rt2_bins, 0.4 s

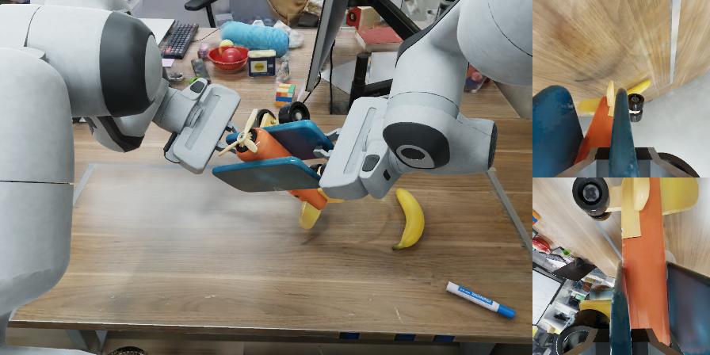R 515 -70 255, 50 78 -37, -85 38 -36, 13. L 619 97 185, -22 -90 -37, 85 -37 37, 15. Camera -151 19 736, 77 2 -64, 2 -100 0

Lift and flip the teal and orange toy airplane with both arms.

0 121 127 128 155 182 131 255 105 135 127 155 183 132 255
